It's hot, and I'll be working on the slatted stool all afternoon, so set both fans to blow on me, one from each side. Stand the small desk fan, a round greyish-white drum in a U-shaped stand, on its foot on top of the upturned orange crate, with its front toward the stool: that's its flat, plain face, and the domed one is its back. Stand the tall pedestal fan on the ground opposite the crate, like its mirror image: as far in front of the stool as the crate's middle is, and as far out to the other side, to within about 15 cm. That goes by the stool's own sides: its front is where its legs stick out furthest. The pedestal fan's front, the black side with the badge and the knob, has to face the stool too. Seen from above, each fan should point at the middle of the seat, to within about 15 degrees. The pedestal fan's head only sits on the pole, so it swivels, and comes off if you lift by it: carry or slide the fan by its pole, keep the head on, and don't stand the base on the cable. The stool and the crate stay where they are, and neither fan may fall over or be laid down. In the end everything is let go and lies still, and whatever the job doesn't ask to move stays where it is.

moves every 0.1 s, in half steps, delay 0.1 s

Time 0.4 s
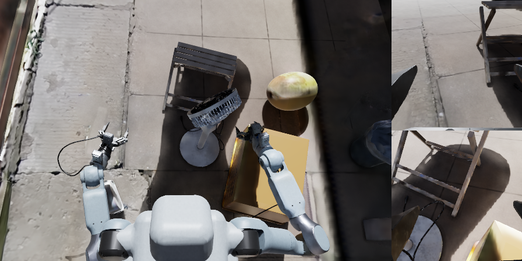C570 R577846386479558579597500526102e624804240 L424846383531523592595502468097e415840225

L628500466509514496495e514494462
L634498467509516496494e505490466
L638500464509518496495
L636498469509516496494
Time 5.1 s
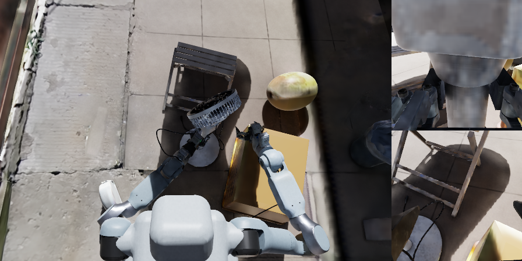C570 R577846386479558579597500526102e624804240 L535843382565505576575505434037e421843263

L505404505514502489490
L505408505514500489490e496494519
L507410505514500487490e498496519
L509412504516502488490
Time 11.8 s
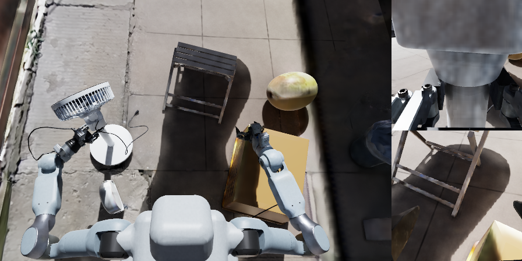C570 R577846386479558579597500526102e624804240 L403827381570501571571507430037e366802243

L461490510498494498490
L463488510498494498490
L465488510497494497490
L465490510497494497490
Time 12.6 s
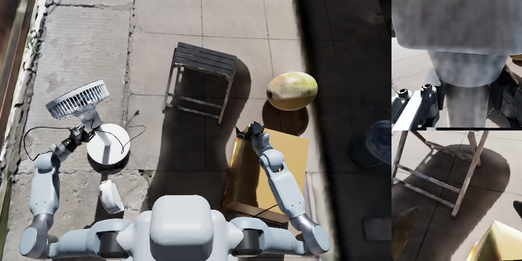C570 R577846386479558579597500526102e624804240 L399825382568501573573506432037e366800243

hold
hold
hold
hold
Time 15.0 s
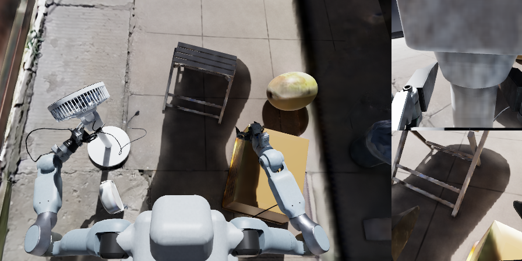C570 R577846386479558579597500526102e624804240 L399830384568499573573507432073e368804245

L506530490494502501500
L504536489492500502500
L503528493494500501500
L503516495
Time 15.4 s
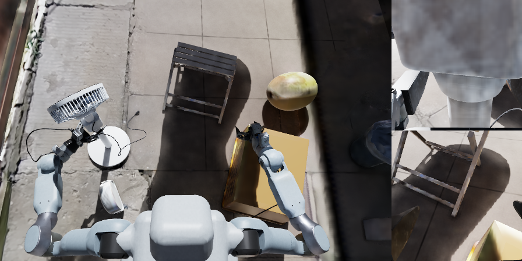C570 R577846386479558579597500526102e624804240 L399832383568501573573506432075e368805245

L502506498
L500504498
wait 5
L493500495502496498500
L487498488503490497500
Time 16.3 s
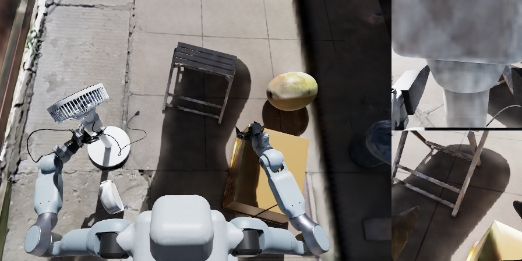C570 R577846386479558579597500526102e624804240 L399833382568501574573506432075e368804242

L478496476505480495500
L474494463505476495500
L473496449505468495500
L473494442505462495500
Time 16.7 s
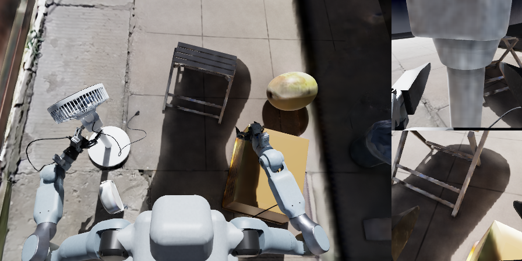C570 R577846386479558579597500526102e624804240 L392833376552496586586506449075e369803230

L490496435503460495505e542506382
L496494433503458497505e563520382
L507488437503458495505
L514486444503458497500
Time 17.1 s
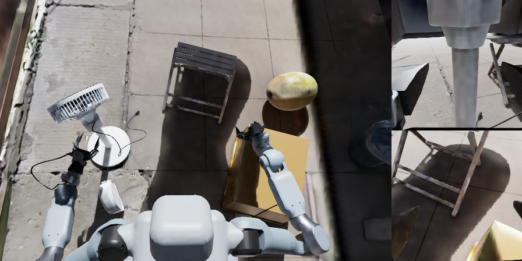C570 R577846386479558579597500526102e624804240 L389834364522495597597505478080e379805209

L528486451503458497500
L534488458505458495500e598548434
L544488468505460495500e609560454
L544488478505458493500
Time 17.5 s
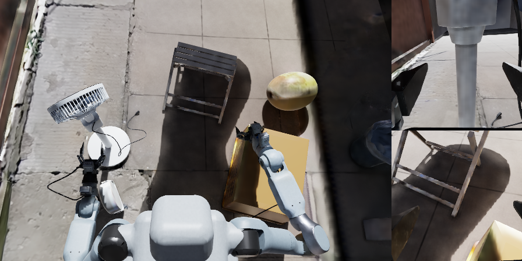C570 R577846386479558579597500526102e624804240 L393834354490493599599505510081e397812196

L547484492505458495505
L549486500505458495505
L545486511507460494505
L542488515507460494500
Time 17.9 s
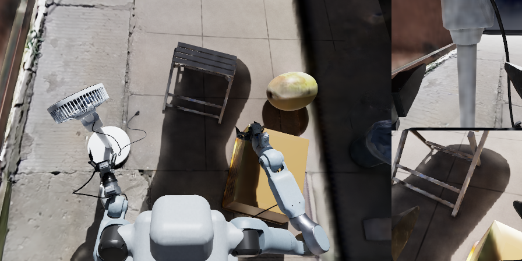C570 R577846386479558579597500526102e624804240 L401832353459491591591504541085e418827197

L539492520505460495500e564566578
L538496525503462493500e546560592
L537492529503470497500
L532496524503472497500
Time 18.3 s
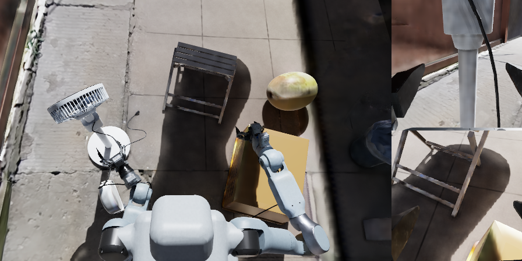C570 R577846386479558579597500526102e624804240 L408830356435490576576501565086e432838211

L520500516502480498500e515528568
L516502515502488498500e480518558
L506496511
L506500507
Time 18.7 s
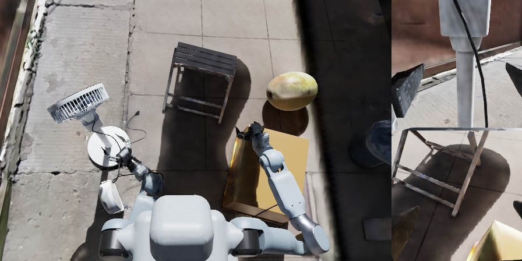C570 R577846386479558579597500526102e624804240 L411830359427490568569499573086e436843221

hold
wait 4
L495498507
L488498513
L473496526e448504536
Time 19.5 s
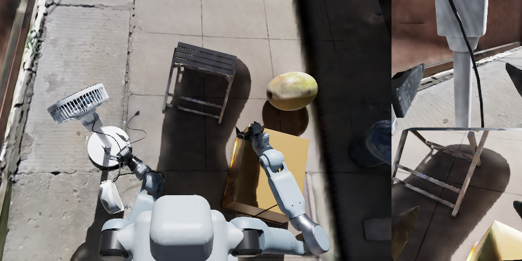C570 R577846386479558579597500526102e624804240 L410830360428490568569499573086e434844224

L461496535e430502548
L456488544500500502495
L457492546500500500495
L450492545500500502490e455498547
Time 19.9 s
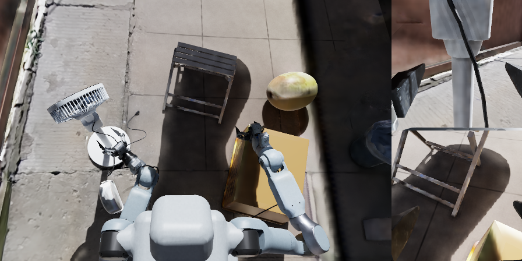C570 R577846386479558579597500526102e624804240 L402830368428491568569499573083e425844232

L450492542500498502493e447494546
L457490538500500502494
L466492534
L474494522
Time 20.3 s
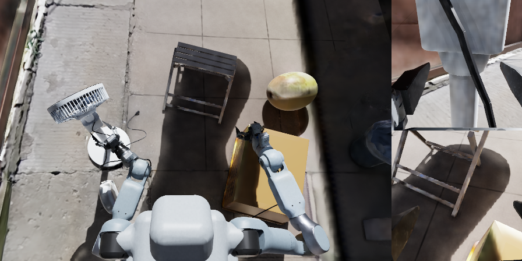C570 R577846386479558579597500526102e624804240 L393829376428491568569499573075e418843239

L483494514
L491498506500498500471e482496512
L495498503500498500471e482494510
L501498504500502500480
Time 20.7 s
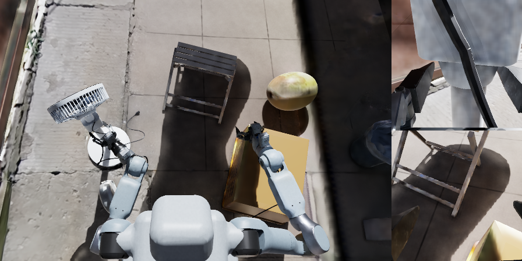C570 R577846386479558579597500526102e624804240 L391829378427491568568499573058e416843241

L498498500500500500489
L498498498500500500489
L500498498502500500489
L500498500500504500490
L500498500500508502490
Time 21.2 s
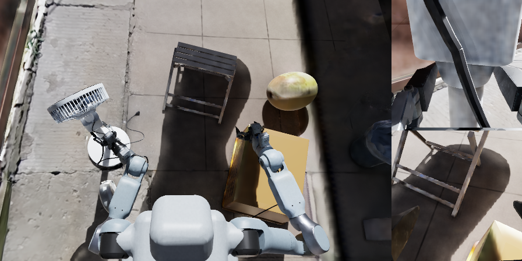C570 R577846386479558579597500526102e624804240 L391829378428491569569499572058e414842241

L500498500500514502490
L502500500500520500490
L502500500498528500490
L502498500498534502490
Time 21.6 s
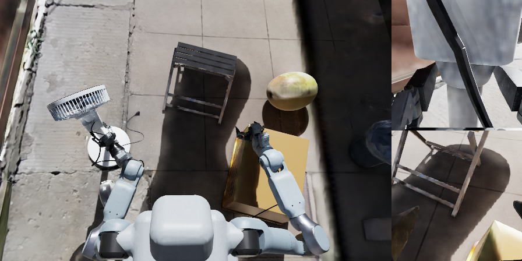C570 R577846386479558579597500526102e624804240 L391829378439491578579500562058e406837235

L502498500498536502490
L502498498498538502490
L503498497498538502490
L502498498498538502490
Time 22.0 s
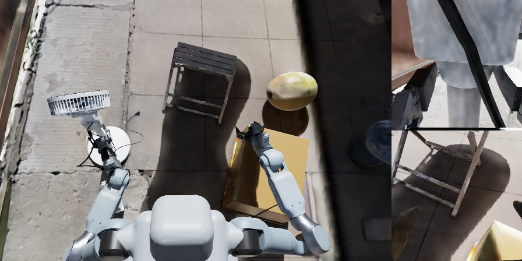C570 R577846386479558579597500526102e624804240 L392829379462491592593501538058e391826226

L502498498498536502490
L502500498498536502490e445432475
L502500498498538502490
L502498498499538504490
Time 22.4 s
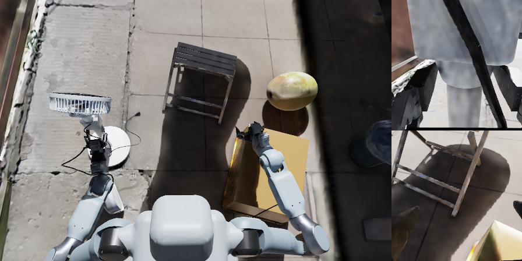C570 R577846386479558579597500526102e624804240 L393829379489492599599502511058e378812221

L502500498499538504490
L500500498498538502490
L498500498497536505490
L497500497499536504490e480472512
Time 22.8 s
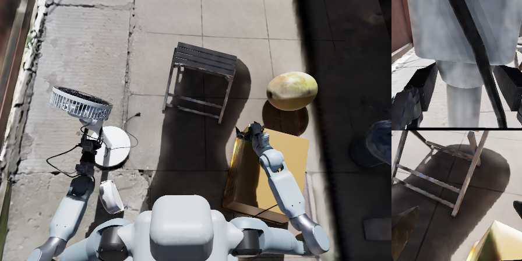C570 R577846386479558579597500526102e624804240 L394829378517494598599503483058e370801223

L500498498498538502490e487488517
L494498499498536502490
L492498502498534502490
L494498501500532502490
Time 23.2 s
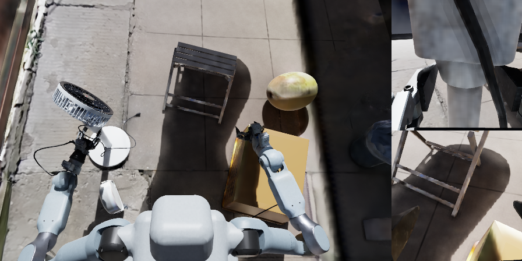C570 R577846386479558579597500526102e624804240 L395829377544496590590504456058e366797228

L494498501500526502490e499516535
L494498501500522502490e505522532
L493496504500514500490
L491498504500508500490
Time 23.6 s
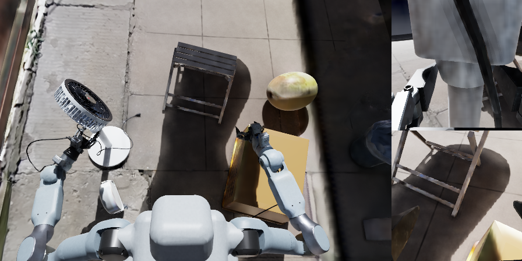C570 R577846386479558579597500526102e624804240 L396829377559496581581505441058e366799234

L493498504
L494498501
L496498501
L496498501
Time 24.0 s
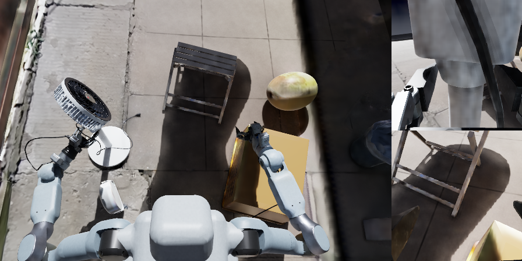C570 R577846386479558579597500526102e624804240 L395829378560496580580504440058e366799236

L496498501
L496498501
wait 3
L498498500500500500534
L498498500500500500534
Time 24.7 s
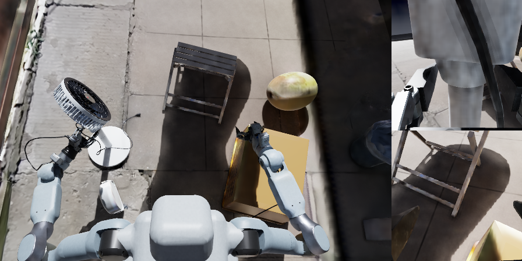C570 R577846386479558579597500526102e624804240 L394828378560496580580504440064e366799236

L502500500500502500526
L503502497500502500508
L503502497
L503504497
